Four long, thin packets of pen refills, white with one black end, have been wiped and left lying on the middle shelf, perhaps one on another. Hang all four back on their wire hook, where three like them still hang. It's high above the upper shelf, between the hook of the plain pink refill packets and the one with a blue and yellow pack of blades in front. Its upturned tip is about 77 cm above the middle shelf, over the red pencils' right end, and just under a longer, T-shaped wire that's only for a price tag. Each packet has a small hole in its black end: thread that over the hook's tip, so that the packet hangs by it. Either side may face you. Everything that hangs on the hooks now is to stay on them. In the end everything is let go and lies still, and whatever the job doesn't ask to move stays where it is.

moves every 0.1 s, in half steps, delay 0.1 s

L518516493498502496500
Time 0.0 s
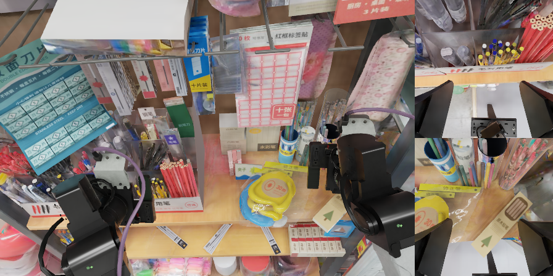C551 R558657351508553584600499491087 L445657338505552585600500494087

L535530485496506494500
L559550480495512488500
L569552477499514488500
L578562476503520484500
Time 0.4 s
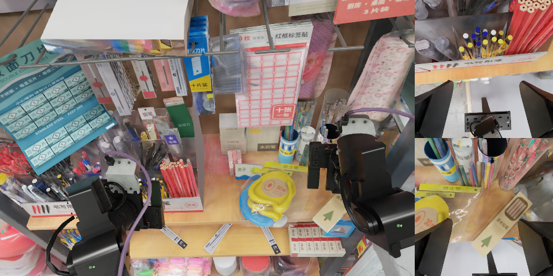C551 R558657351508553584600499491087 L452665336514558581599494487087

L583570482503524480500
L587578484504526476500
L589580489504530474500
L589580487508530473493
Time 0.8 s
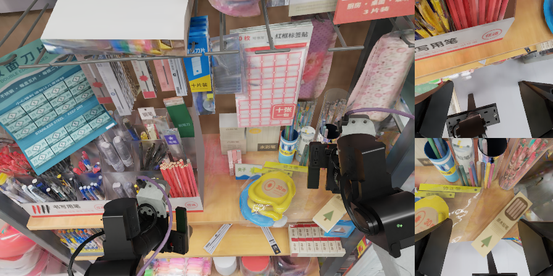C551 R558657351508553584600499491087 L467681328535559573593484468087

L587576488512532471493
L587578484516536471491
L587576484520540468495
L587576482526546470491
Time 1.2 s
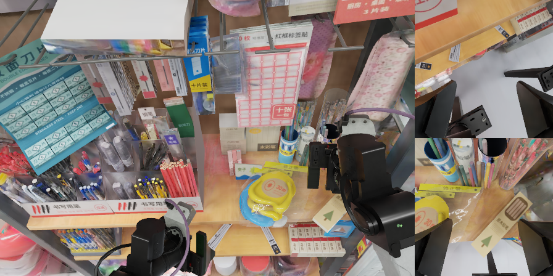C551 R558657351508553584600499491087 L480700322556556561582474449078

L585574480532548470493
L581572478536550471489
L576572476540550471492
L575574486539546481485
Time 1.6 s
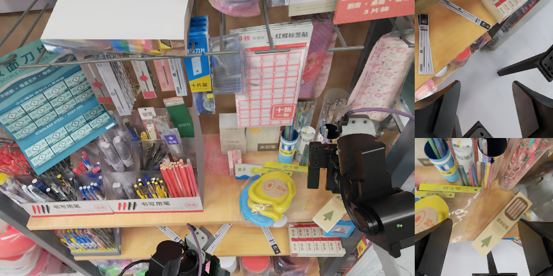C551 R558657351508553584600499491087 L491721317574546549565472429066

L576576494537542489489
L577562516536534499488
L575546543540524505494
L575526563542516505494
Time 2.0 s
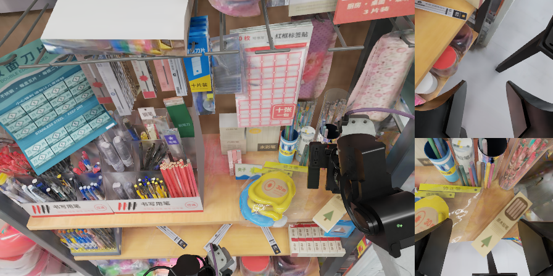C551 R558657351508553584600499491087 L501740313584544533546478414050

L575512571548514500500
L576496575552514492500
L576488575553514486500
L578480579549514480500
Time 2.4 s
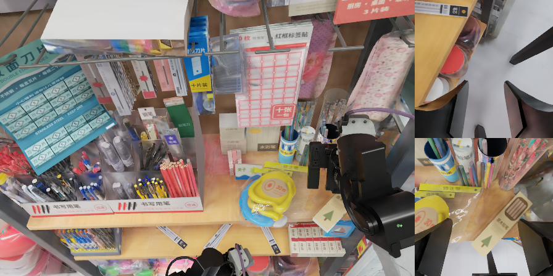C551 R558657351508553584600499491087 L508753319580552530540492409046

L582474582544514477500
L591466598540512471500
L607448617535512461500
L610434630531508456500
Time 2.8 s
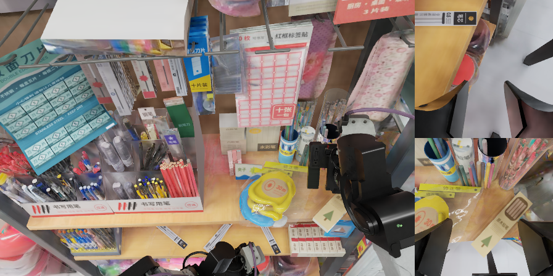C551 R558657351508553584600499491087 L515762328580552531536500407046

L600430627525506454500
L576422639527496456500
L562410662533484457500
L546406663544474465500
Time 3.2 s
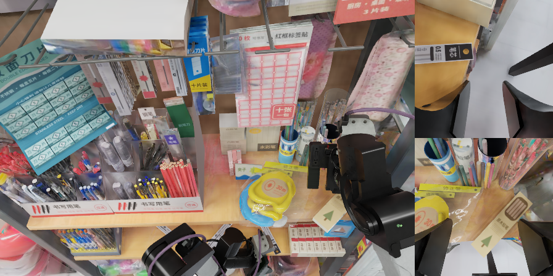C551 R558657351508553584600499491087 L526765330588546514524484404043

L500500500500500500500
L500500500500500500500
L490502507508496505500
L491502509508494505500
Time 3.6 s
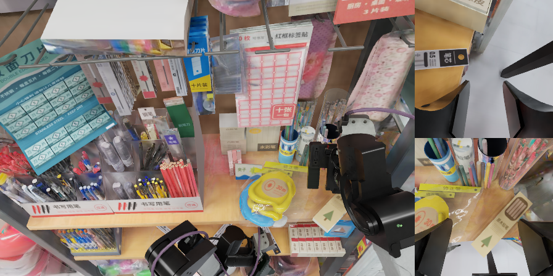C551 R558657351508553584600499491087 L527765330590543510521479405043

L491502509508494505500
L491502509508496503500
L491500509506496504500
L490500507506496504500
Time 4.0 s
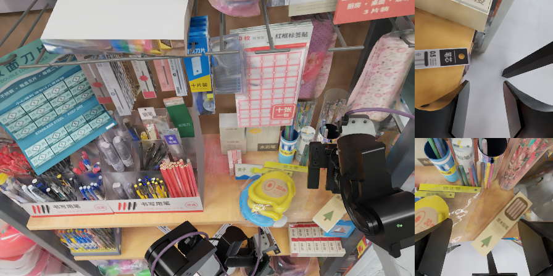C551 R558657351508553584600499491087 L527765330589544511522480405044

L490500507506496504500
L487492493506494506500
L486484479506492506500
L487466485514486501500
L494456494520484497500
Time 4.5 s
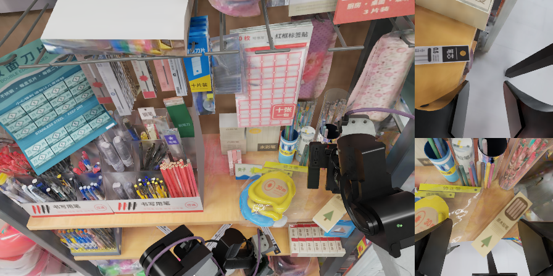C551 R558657351508553584600499491087 L526763329588544515525484405044

L495446516525476492500
L496436530531470488500
L498444554533470488500
L500454576535470485500
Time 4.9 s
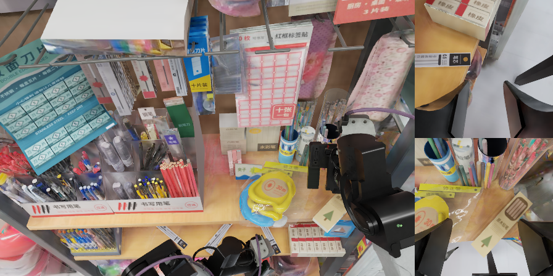C551 R558657351508553584600499491087 L526756330588539528533495406044

L511466589527482486500
L523474593521496486500
L529474598515504489500
L535476590513510489500
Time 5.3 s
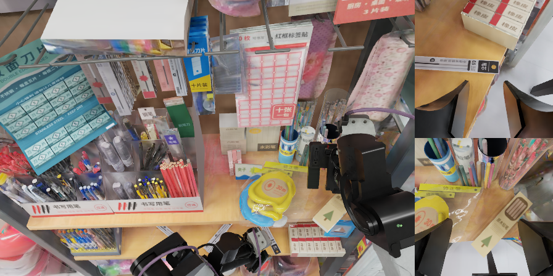C551 R558657351508553584600499491087 L525756341584536540543501410044

L527486568510512493500
L520498549506512498500
L516498525504512498500
L513496511504510498500
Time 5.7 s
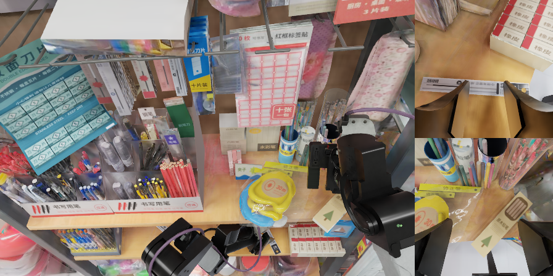C551 R558657351508553584600499491087 L528755353586532541542502409044

L506500500500508500500
L504502498498504502500
L502502498
hold
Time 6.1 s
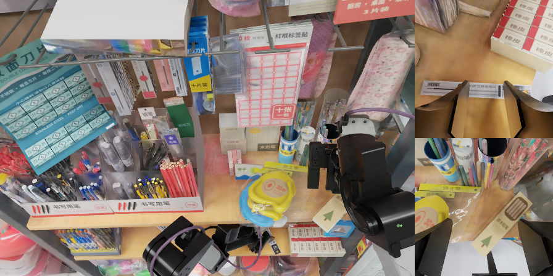C551 R558657351508553584600499491087 L528755353586532539541502409044

L504498500
L504496502
L504496502
L504496502
L504496502
L504496502
L504496502
L504496502
L504496502
L504494502
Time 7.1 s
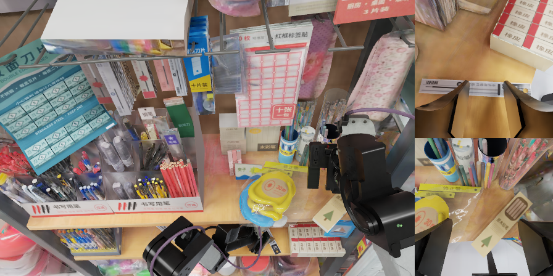C551 R558657351508553584600499491087 L528756353586533539541501409044

L506494502
L508494499502506498500
L512496495498508494500
L514498493496510494500
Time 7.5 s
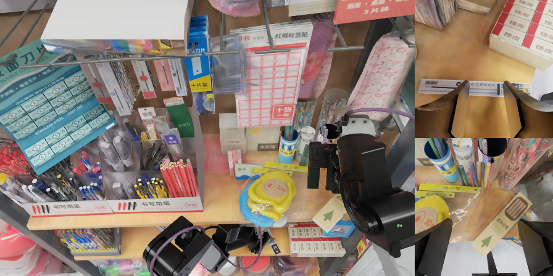C551 R558657351508553584600499491087 L528756353586533538540501408044

L512498497496508494500
L508500499498504496500
L504500502
hold
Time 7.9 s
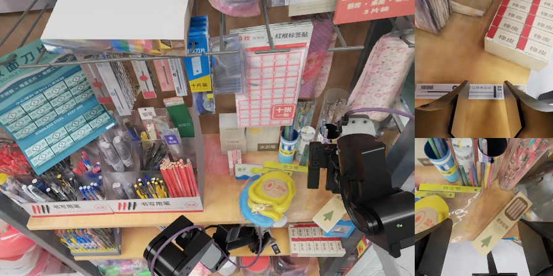C551 R558657351508553584600499491087 L529756352588533535537500407044

hold
hold
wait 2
L504498502
L504496502
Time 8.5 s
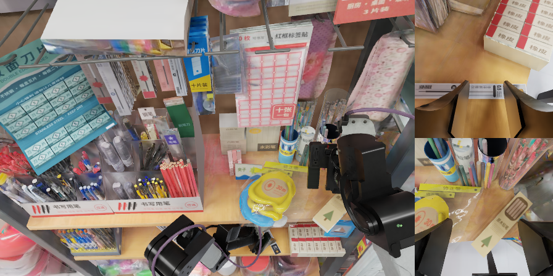C551 R558657351508553584600499491087 L530756352588533534536499407044

L502496502
L502494502
L504492502
L502494504
L521498509502500498467
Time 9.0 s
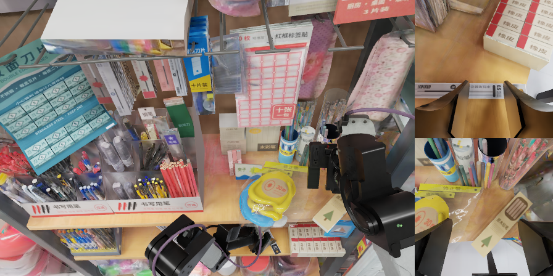C551 R558657351508553584600499491087 L530757352588533534536499407044

L539502515502500498467
L539514513500498500467
L526526504496496502486
L506540494494494506495
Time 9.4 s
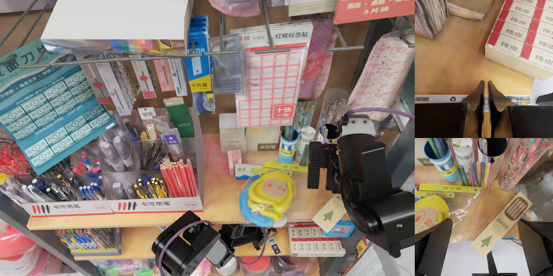C551 R558657351508553584600499491087 L534759354588534533535497407002

L493544492493494509500
L489548489493494511500
L483562483487496515500
L483560481487496517500
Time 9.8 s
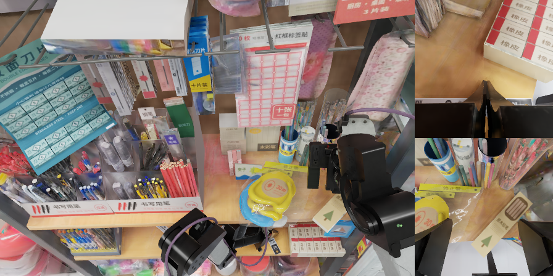C551 R558657351508553584600499491087 L535760354589532533536497407000

L480558479485496517500
L462552473487496517500
L448544468489496515500
L431544459487496515500
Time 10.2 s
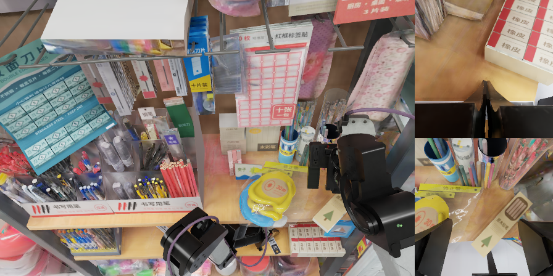C551 R558657351508553584600499491087 L535760354589531533536498407000

L418546452485496515500
L412546452485496517500
L414544454485498517500
L419544458485500517500
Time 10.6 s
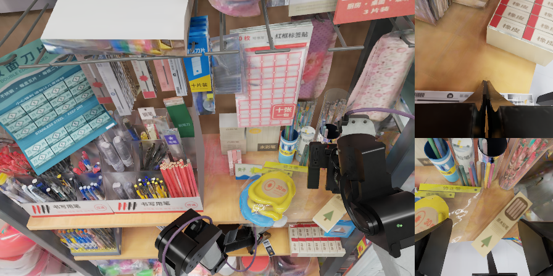C551 R558657351508553584600499491087 L527760352589530535537497407000

L423544460485500515500
L445538466489500513500
L466530470491502511500
L482516473493502509500
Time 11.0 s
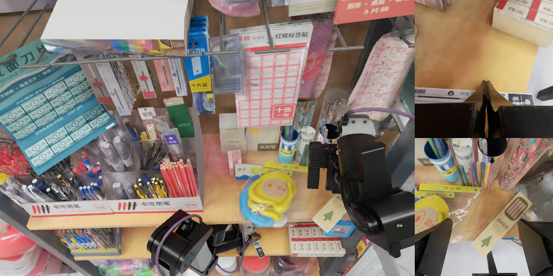C551 R558657351508553584600499491087 L520760351589530535538497408000

L488500475494500506500
L492486478496500504500
L499470482500500500500
L501468488502500500500
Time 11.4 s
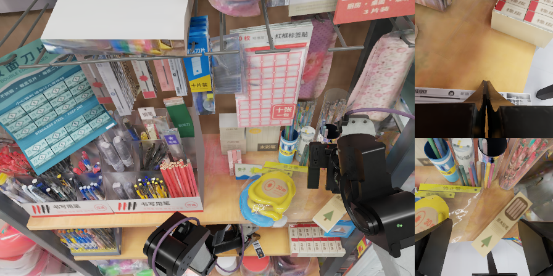C551 R558657351508553584600499491087 L520758351589530535538497407000

L503474488502500498500
L480490495498490502500
L454502505496480504500
L425504518496468504514
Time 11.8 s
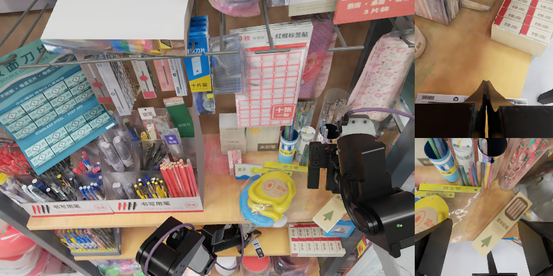C551 R558657351508553584600499491087 L520754351589527536538499408000

L402508527496458504511
L390504530498450504525
L384496533502448504516
L394484532506450502522
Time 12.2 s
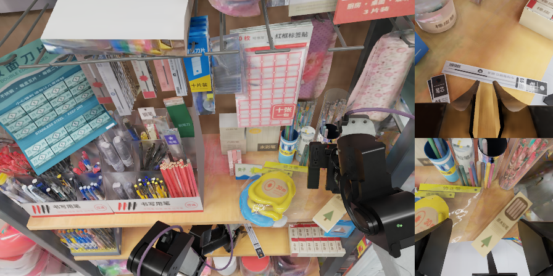C551 R558657351508553584600499491087 L506755356580530552555497417021

L404480531510454499513
L423484520508462499515
L435490511508468499508
L458486505508480499505
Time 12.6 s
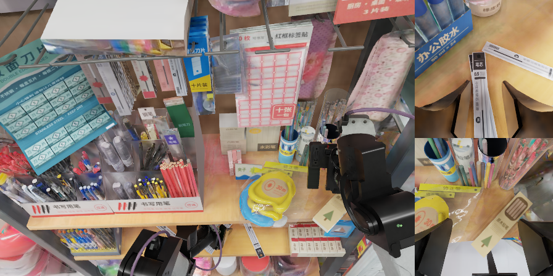C551 R558657351508553584600499491087 L492755360567530568572498430042

L476486502508486499500
L491494493504496502500
L499502484500502502500
L499504482
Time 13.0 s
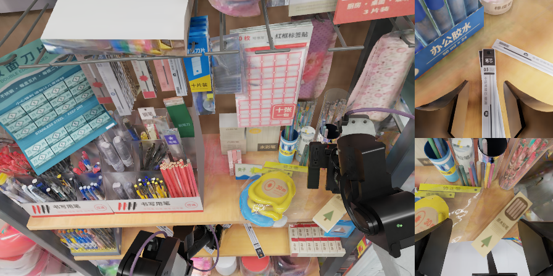C551 R558657351508553584600499491087 L490754361564529571574498433045

L499504484
L499502484
L499502484
L499502484
L499504484
L499504484
L499502486
L499500490
L499500490
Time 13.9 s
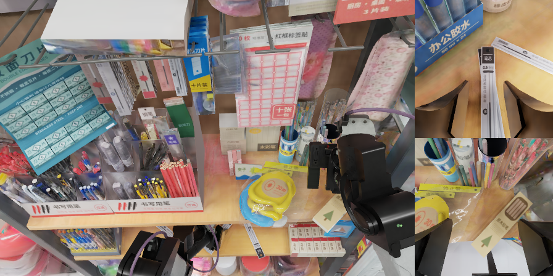C551 R558657351508553584600499491087 L490755360564530571574498433045

L497498490
L497498490
L499500490
L499502488
L499502488
L499502488
L499504488
L497506490494500498500
L495510490488500495500
L495516492481500489500
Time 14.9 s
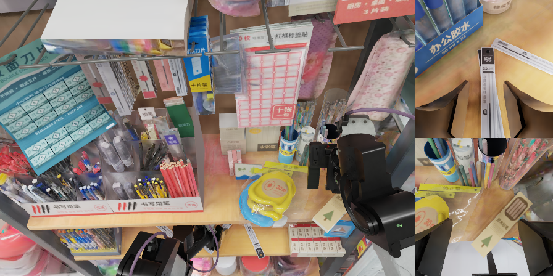C551 R558657351508553584600499491087 L490755360564530571574498433045

L494518496477498488500
L497530490475498490500
L497544482474500496500
L496558472474500500500
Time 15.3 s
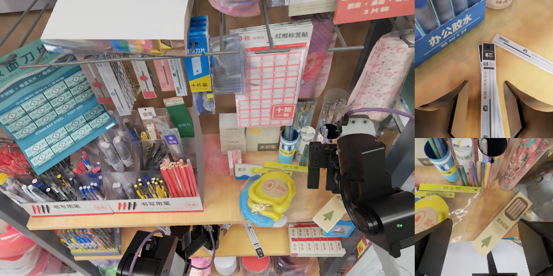C551 R558657351508553584600499491087 L488757360565532569575489435045

L494560472476498504500
L492556473478498504500
L489568463470496506500
L487568461468496506500
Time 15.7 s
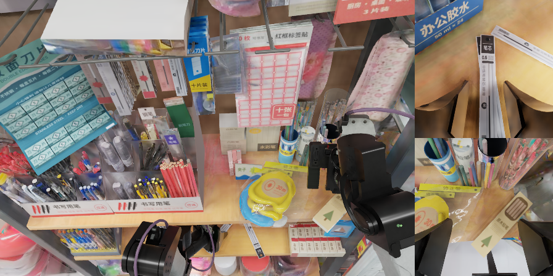C551 R558657351508553584600499491087 L489760359566533568574487434045

L487568457466496506500
L487566457466496506492
L485564459466494506492
L489556465470496506481
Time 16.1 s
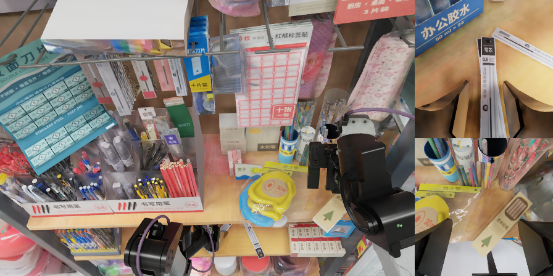C551 R558657351508553584600499491087 L489760360566532568574488434043

L494546470476498504485
L496538474480498503491
L496532478482498503500
L496536476482498505500
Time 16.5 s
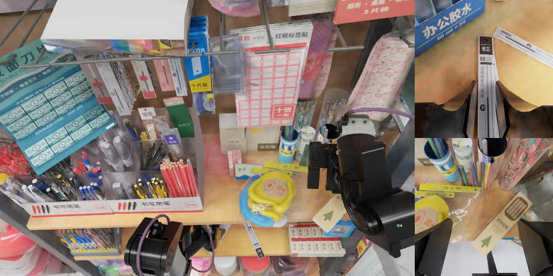C551 R558657351508553584600499491087 L488760360566532568574488434024

L494538474482498507500
L492548467479498510500
L489558461475496514500
L487564457471496514500
L487568453469496514500
L487562455471498512494
L487560457473498512494
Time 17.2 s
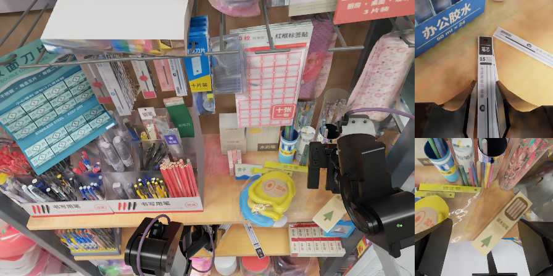C551 R558657351508553584600499491087 L489760360565532569574489434023

L489556459473498510487
L489552461475498510488
L492546467479498510489
L494540472482498507490
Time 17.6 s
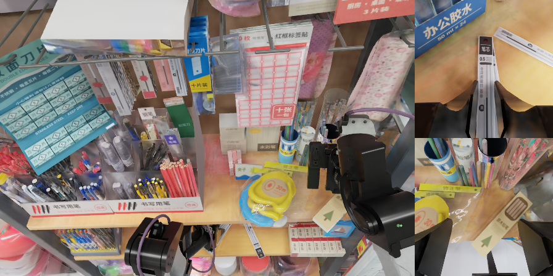C551 R558657351508553584600499491087 L488760360565532569575489434021

L497520480488498507490
L499504486492500505490
L499488490501498508490
L500474496509498509490
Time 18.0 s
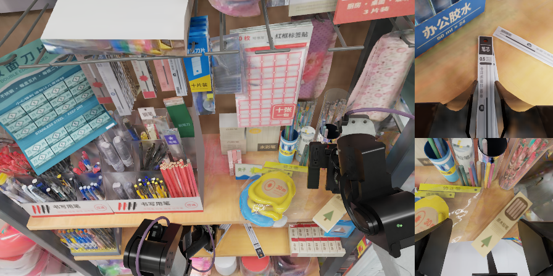C551 R558657351508553584600499491087 L489759360565533568575489434021

L498474496515496513490
L492486495513494515490
L489504491507494514490
L487512491501494512490
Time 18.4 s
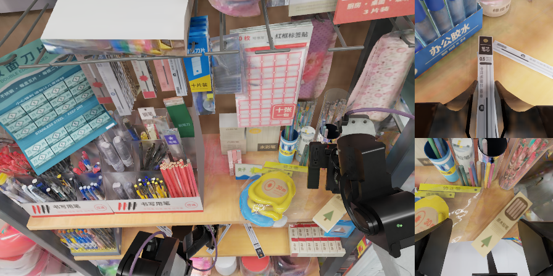C551 R558657351508553584600499491087 L490754361565528571574496433021

L491510491499496508490
L495508490498500504490
L497506490
L495508490
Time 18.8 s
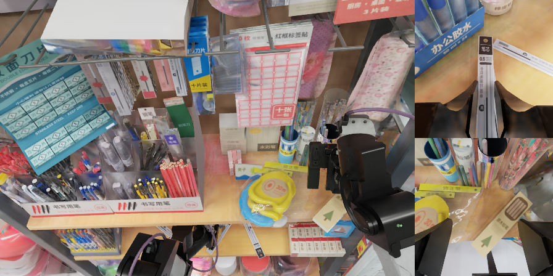C551 R558657351508553584600499491087 L489754361564529571575497434021

L497508490
L497508490
L497508490
L495508490
L495508490
L497508490
L497508490
L497508490
L495508490
L497508490
L497508490
L519506481501498508490
L540506469503498512490
L566504447503498516490
L570504439501494518490
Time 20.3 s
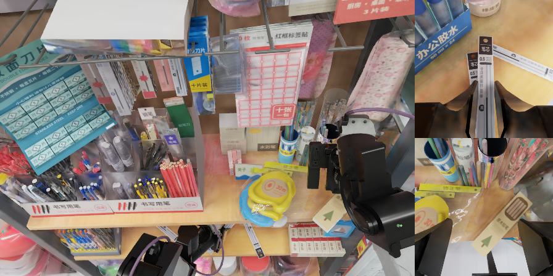C551 R558657351508553584600499491087 L496754357567529568571500430021

L569500433501488516490
L565500433501484516490
L561492431499480514490
L561478435501478512490
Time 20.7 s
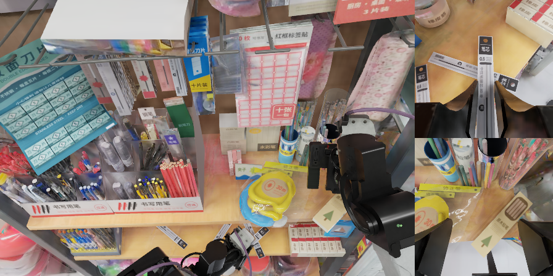C551 R558657351508553584600499491087 L514752341572532562564506423021

L560454441500478506490
L554450440498478504490
L542440443494482504490
L536430441492486503490
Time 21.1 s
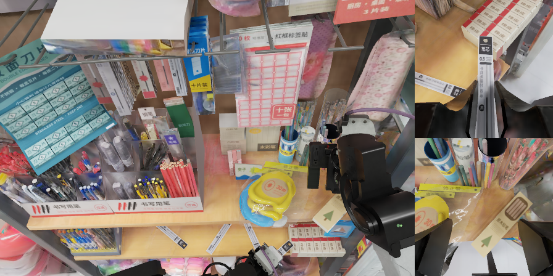C551 R558657351508553584600499491087 L528745328573532560562507422021

L524410446490492497490
L518400447489500493490
L505390454495512484490
L497384456501522480490
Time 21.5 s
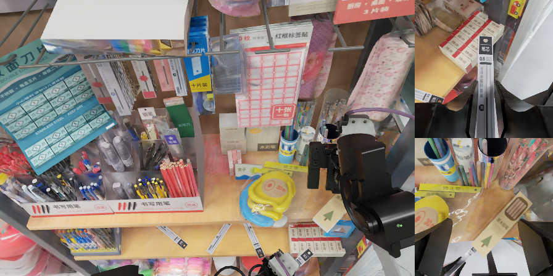C551 R558657351508553584600499491087 L538727316578528556559498419021

L486374469510524469490
L484360477517526461490
L475352490525524456490
L468348500531520454490
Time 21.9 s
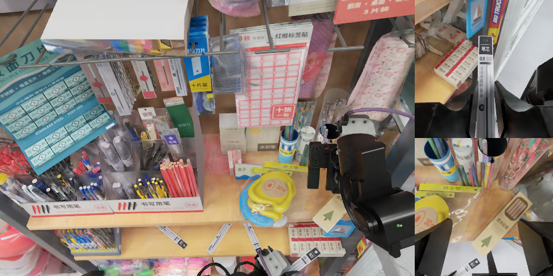C551 R558657351508553584600499491087 L536707311587512547548490413021

L455342513537512453490
L447338514541508453490
L437346519539500461490
L431348523538496467490
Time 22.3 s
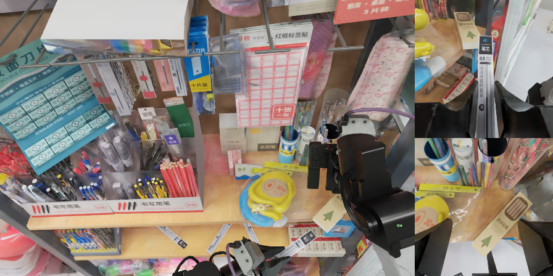C551 R558657351508553584600499491087 L528687315589486543543493410021

L428352527536490475490
L424362528533486482490
R492508478 L422380526527482490490
R485518459502498498500 L422392526524480494490
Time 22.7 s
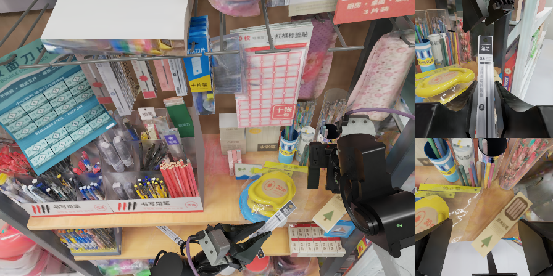C551 R558657351508554584600499491087 L516663321581464546549500413021

R473530432504494500500 L424400528522476498490
R470526416508492503500 L426402527520474499490
R465532408515488509500 L428400527518472501490
R463542410517484513500 L430398529516470501490
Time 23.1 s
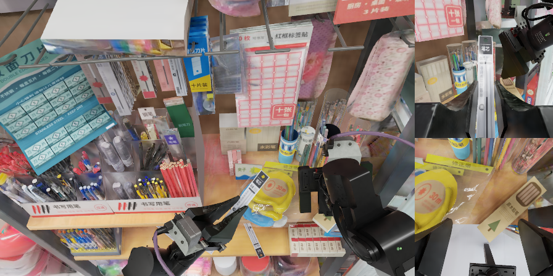C551 R551664340500556583600496502087 L503644327571453552562506422021

R459566427517482515490 L436398533516468503490
R456576447519484517490 L440404536514466505490
R454590475519490515488 L440406536512464505490
R453592493521494516494 L436402535512464503490
